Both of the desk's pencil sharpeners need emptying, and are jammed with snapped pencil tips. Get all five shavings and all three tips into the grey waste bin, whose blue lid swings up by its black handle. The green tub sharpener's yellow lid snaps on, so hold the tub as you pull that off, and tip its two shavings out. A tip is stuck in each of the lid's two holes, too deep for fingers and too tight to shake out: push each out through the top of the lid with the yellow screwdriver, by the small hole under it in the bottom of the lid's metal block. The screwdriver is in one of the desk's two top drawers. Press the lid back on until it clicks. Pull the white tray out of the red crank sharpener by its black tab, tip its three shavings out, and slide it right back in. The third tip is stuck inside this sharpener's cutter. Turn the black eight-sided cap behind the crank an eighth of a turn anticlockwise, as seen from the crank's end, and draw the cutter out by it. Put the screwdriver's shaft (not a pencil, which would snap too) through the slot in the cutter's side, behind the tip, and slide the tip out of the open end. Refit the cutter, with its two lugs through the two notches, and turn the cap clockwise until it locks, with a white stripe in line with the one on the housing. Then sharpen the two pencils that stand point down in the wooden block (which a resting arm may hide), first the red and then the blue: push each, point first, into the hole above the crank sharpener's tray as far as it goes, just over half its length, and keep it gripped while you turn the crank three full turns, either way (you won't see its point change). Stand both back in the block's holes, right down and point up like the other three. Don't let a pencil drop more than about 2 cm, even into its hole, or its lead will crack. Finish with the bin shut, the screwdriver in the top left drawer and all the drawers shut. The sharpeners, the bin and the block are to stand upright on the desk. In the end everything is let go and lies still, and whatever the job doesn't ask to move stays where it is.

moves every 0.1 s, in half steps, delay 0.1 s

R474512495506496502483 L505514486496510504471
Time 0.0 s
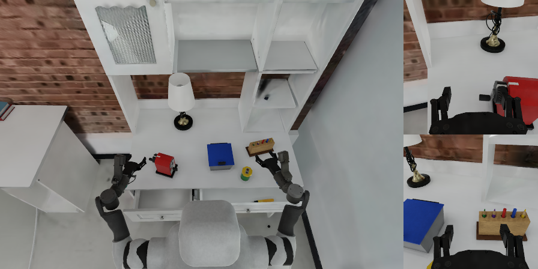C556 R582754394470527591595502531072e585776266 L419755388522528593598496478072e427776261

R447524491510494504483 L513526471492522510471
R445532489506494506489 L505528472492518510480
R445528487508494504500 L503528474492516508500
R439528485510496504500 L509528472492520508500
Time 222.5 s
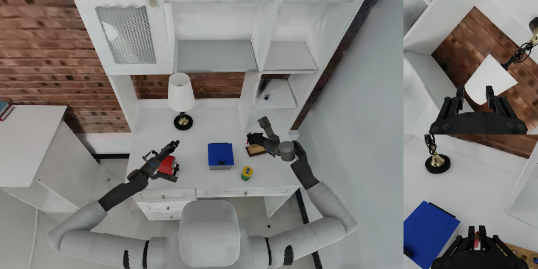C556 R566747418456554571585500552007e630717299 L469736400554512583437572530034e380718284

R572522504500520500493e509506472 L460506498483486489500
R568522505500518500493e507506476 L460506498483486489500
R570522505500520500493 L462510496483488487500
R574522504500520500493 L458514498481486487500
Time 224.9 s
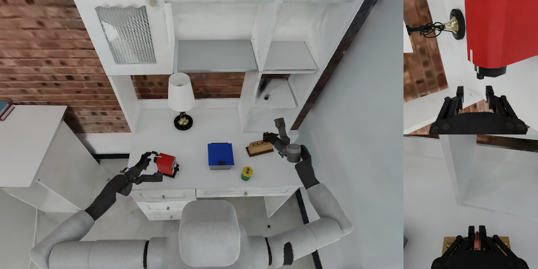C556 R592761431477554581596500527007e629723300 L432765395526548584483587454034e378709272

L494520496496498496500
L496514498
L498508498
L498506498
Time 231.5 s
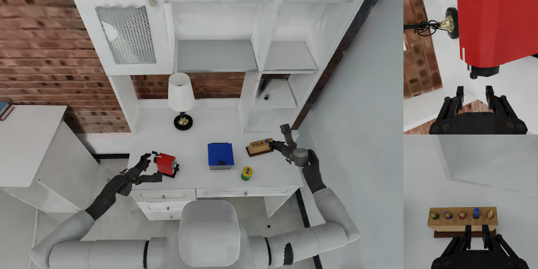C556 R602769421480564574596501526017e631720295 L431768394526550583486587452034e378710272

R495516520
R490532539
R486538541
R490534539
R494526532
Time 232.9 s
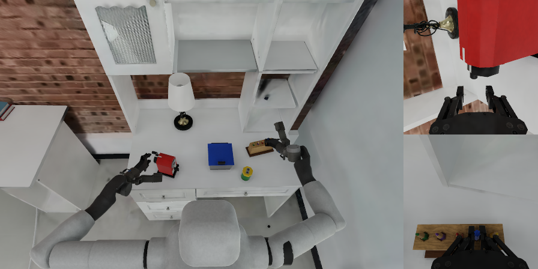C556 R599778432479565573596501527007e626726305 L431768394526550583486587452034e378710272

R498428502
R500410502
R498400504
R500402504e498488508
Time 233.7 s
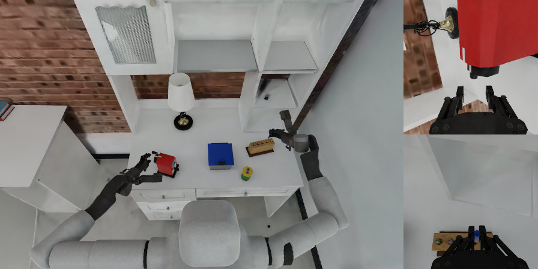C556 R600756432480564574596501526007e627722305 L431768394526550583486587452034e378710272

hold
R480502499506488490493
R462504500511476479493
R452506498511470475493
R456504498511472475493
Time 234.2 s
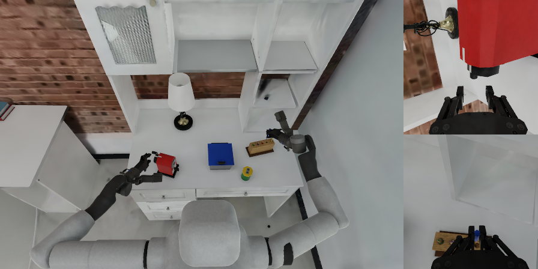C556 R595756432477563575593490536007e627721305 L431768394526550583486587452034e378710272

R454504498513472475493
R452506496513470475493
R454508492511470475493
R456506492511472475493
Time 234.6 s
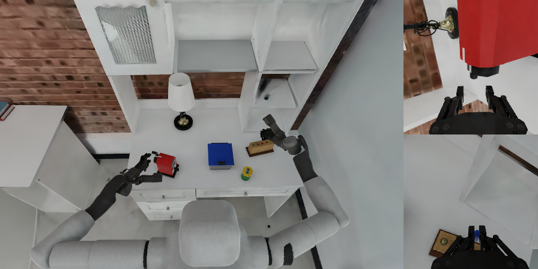C556 R586757432473560575580470552007e627720306 L431768394526550583486587452034e378710272

R454506492511472475493
R452506492511472475493
R453506490511472475493
R453506488511472475493
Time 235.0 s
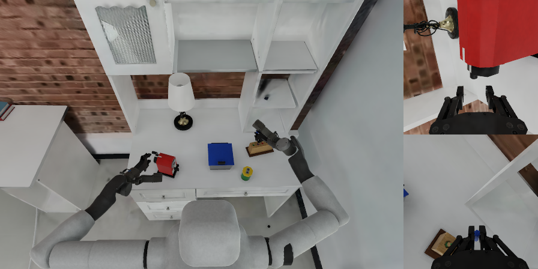C556 R578758431470560574561452563007e627719307 L431768394526550583486587452034e378710272

R457506488511474477493
R463506488509478482493
R471506489507482484493
R482502495504490490493
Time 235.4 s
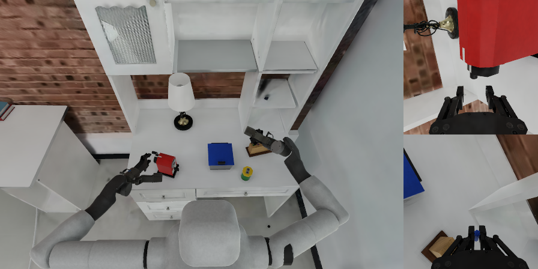C556 R570759429466559573541439568007e626719307 L431768394526550583486587452034e378710272

R484500497502492494493e496508502
R484500495504490492493e498510502
R482504493504490494493
R484504493504490494493
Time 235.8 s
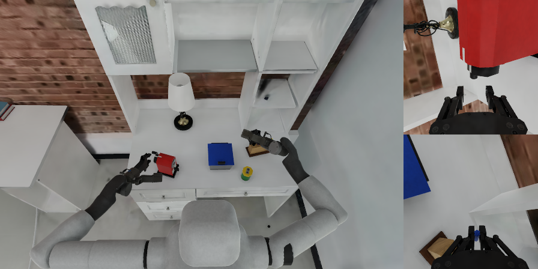C556 R567760428465559573533435569007e626720308 L431768394526550583486587452034e378710272

R484504495504490492493
R484504495504490492493
R488500497502494496493
R496500498
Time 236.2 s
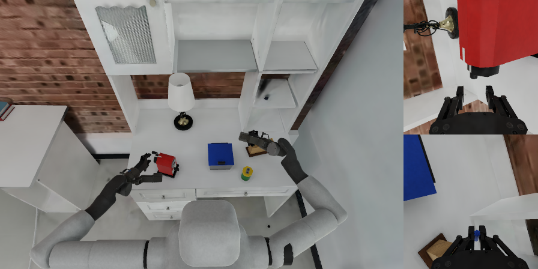C556 R565760427464559572526432569007e626720308 L431768394526550583486587452034e378710272

hold
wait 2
R482504493508486490493
R465506486513474481493
R457510480513470479493
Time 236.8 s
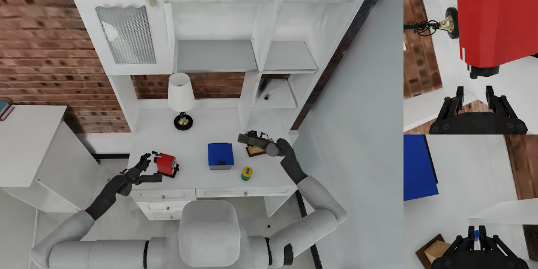C556 R562761426462559572517428568007e626720308 L431768394526550583486587452034e378710272

R457508482513472479493
R457508480513470479493
R455508480515470479493
R459508480515470479493
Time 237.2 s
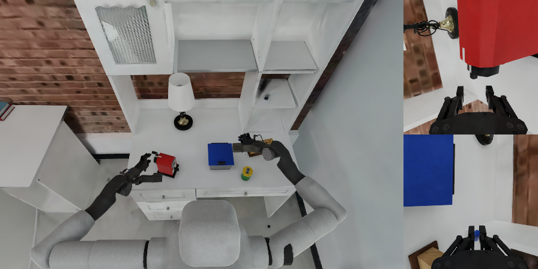C556 R554762422456558569492421561007e625719309 L431768394526550583486587452034e378710272

R455508478515470479493
R459508478515470479493
R457508478513468481493
R459508478513470481493
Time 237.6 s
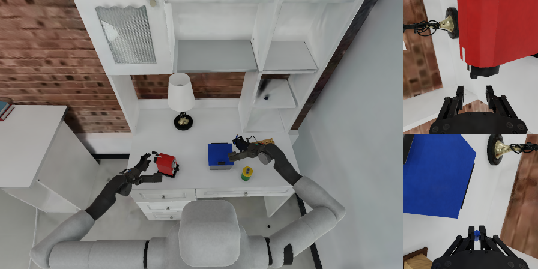C556 R545764418450558565467418548007e625719310 L431768394526550583486587452034e378710272

R459506478515470479493
R457508476515470479493
R457506476515470481493e492510510
R459508474513470481493e492510510
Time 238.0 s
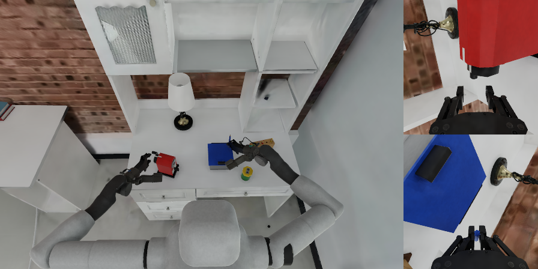C556 R537766414446559560446421529007e623719312 L431768394526550583486587452034e378710272

R459510474513470481493
R459508474515470479493
R459508474515468479493
R459506474515468481493
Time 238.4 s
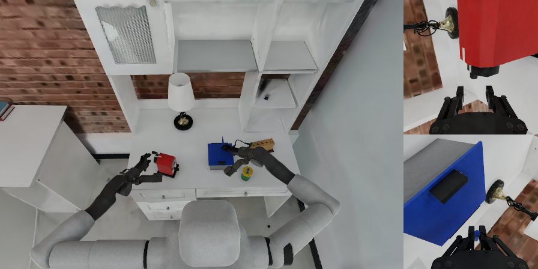C556 R529768409442562553431428508007e622719315 L431768394526550583486587452034e378710272

R459508474515468483493
R459508472515468485493
R459508472515468485493
R461508472515468485493
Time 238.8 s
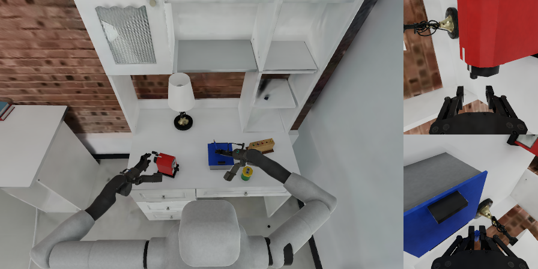C556 R521769403439564547423438483007e620719318 L431768394526550583486587452034e378710272

R461508472517468485493
R461508472517468485493
R458508470515468485493
R461508472515468485493e485508517
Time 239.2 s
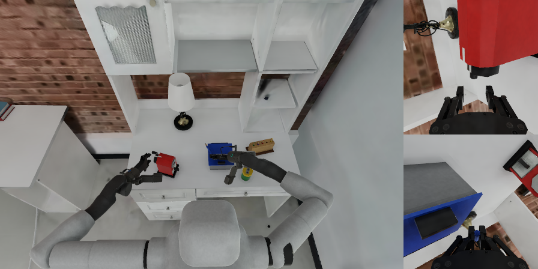C556 R514771398436565540424451459007e617719321 L431768394526550583486587452034e378710272

R461508472515466485493e485510515
R461506472515468487493
R463506472515468487493
R465508472517468485493
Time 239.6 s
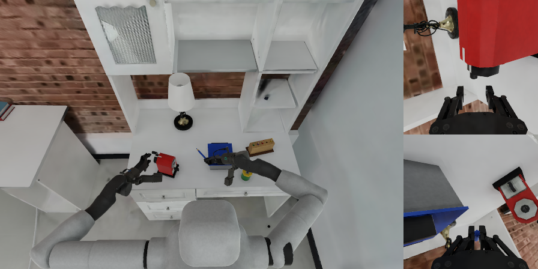C556 R506773393435568533431465436007e614720324 L431768394526550583486587452034e378710272

R463508472517468485493
R462508470515466485493
R463508472515466485493
R479506485510482492493
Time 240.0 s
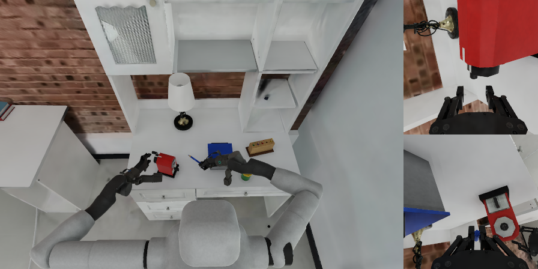C556 R499775387435571526446481418007e610718328 L431768394526550583486587452034e378710272

R483506487508484494493
R481506485510480492493
R477504483510480492493
R490502492506490494493
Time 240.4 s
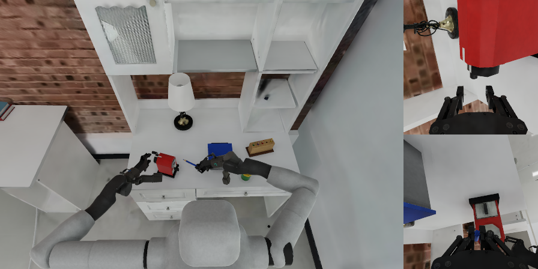C556 R494776383436573522457490410007e607716331 L431768394526550583486587452034e378710272

R492502492504492494493
R490504492504490494493
R488504491504488496493
R490504492506488496493
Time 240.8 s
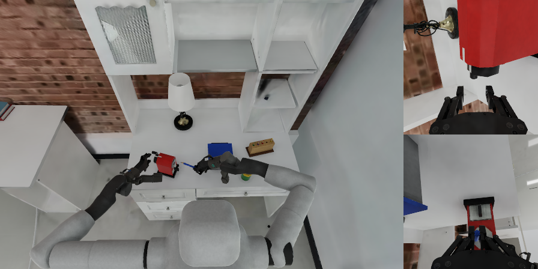C556 R492776382437575520464495407007e604715333 L431768394526550583486587452034e378710272

R490502492506490496493
R490502492504490496493
R494502496502494498493
hold
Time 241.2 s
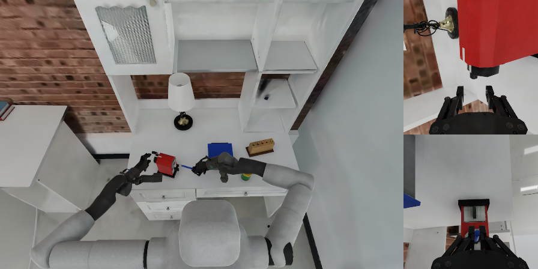C556 R490777380438576518471499404007e602714335 L431768394526550583486587452034e378710272

hold
hold
R490500504 L507514524
R478500509 L516530545
R474500509 L519534553
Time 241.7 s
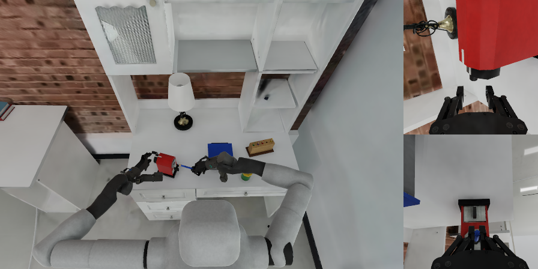C556 R489777381438576518471499404007e601714335 L432770397526550583485587452034e378712274

R476500509 L516530549
R476502509 L512524539
R476502507 L510520532
R476502507 L503510518
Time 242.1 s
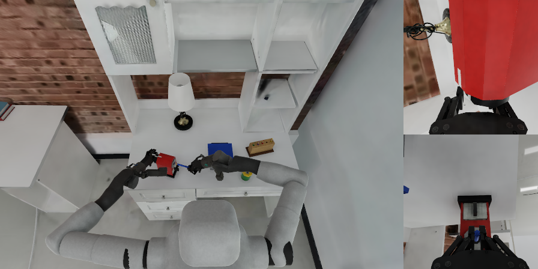C556 R484777383438576518471499404007e596714338 L436776406526550583486587452034e380720283

R476500507 L500504506
R474500509
R470500509
R470500509
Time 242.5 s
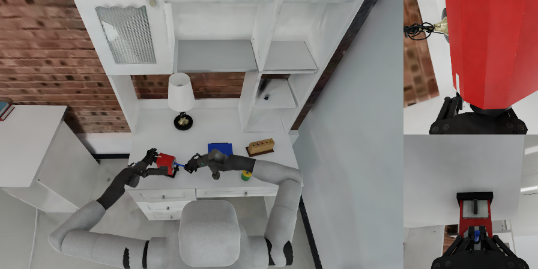C556 R479777384438577518471499404007e592714340 L436777407526550583486587452034e380721285

R474498507
R480498507
R488498505
R494498502 L500498502500500502465
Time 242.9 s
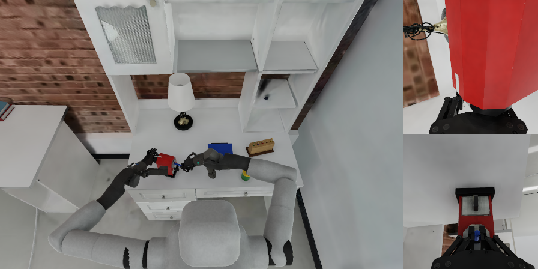C556 R474777386438577518471499404007e588715342 L436777407526550583486587452034e380721285

R498498500 L500498500500500500465
L500500500500500500477
L500500500500500500485
L500500500500500500485
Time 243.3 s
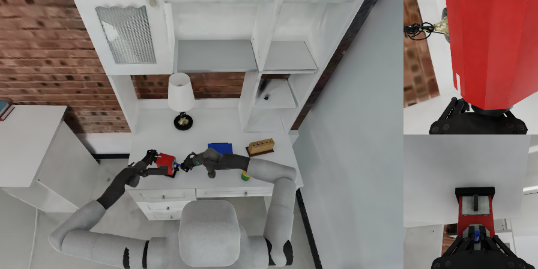C556 R474777386438577518471499404007e587715342 L436777407526550583485587452016e380722285

L500500500500500500485
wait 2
R494500500
R490500502
R488500505
R488500505
R488500505
R490500504
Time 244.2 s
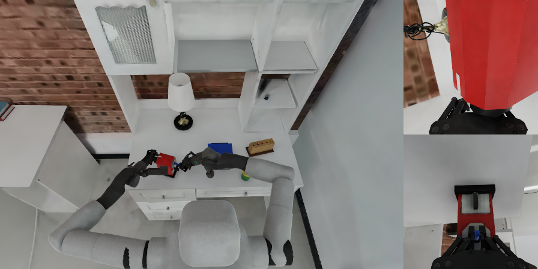C556 R472777386438577518471499404007e585715343 L436777407526550583485587452015e380722285

R494500502
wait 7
R498500502
R496500502
hold
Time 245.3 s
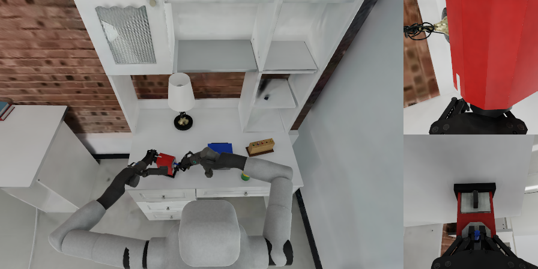C556 R471777387438577518471499404007e584715343 L436777407526550583485587452015e380721285

hold
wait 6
L500492498
L500484496
L500478496
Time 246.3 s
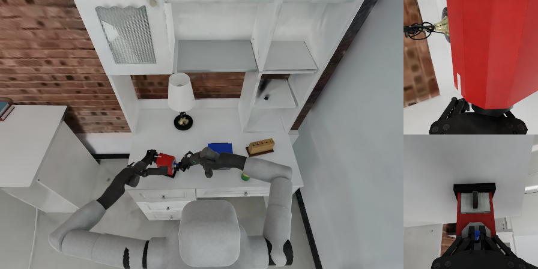C556 R470777386438577518471499404007e583715343 L436776407525550583485587452015e380721285

L500480496
L500480494
L500478490
L499476488
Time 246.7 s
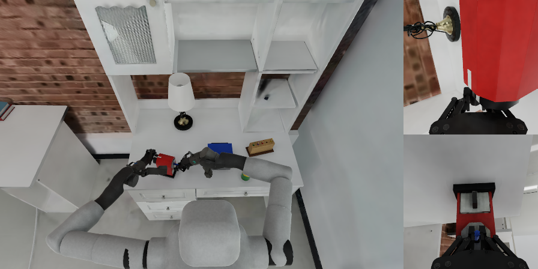C556 R470777386438577517471499404007e583715343 L435773406525551582485586452015e380720283

L499478488
L499484486
L497488482
L497492480
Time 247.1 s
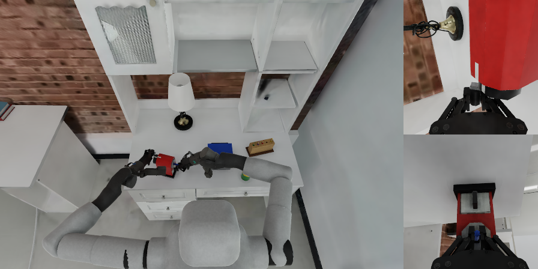C556 R470777386438577518471499404007e583715343 L434770404525550583485587452015e379717280

L497494482
L495500480
L495504480
L495508478
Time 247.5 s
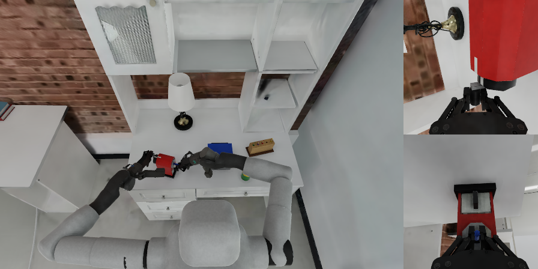C556 R470777386438577518471499404007e583715343 L433768400526549583485587453015e378714277

L495510478
L493516478
L493520478
L493524478
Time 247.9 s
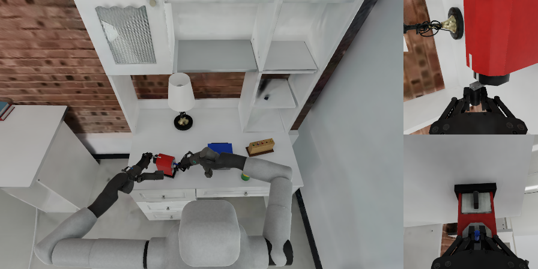C556 R470777387438577518471499404007e583715343 L433768397526548584485587454015e378712275

L493524478
L495530480
L495534482
L495534486
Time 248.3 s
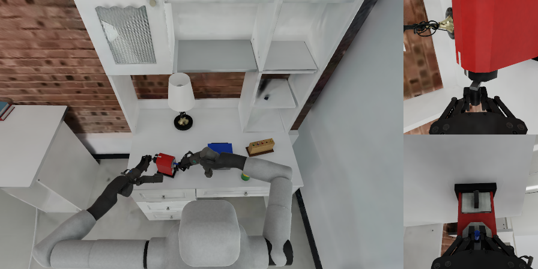C556 R470777387438576518471499404007e583715343 L432771395526548584485588454016e378711273

L495534486
L498534490
L500528496
L502524500
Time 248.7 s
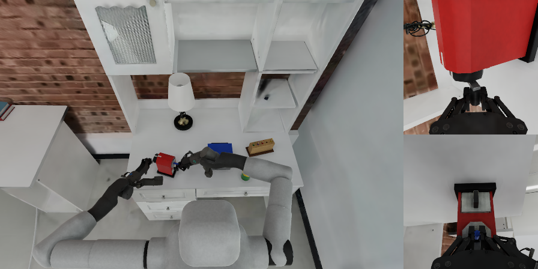C556 R470777387438576518471499404007e583715343 L431776393525550583485587453015e378712273

L502522500
L502520504
L502522508
L504522510
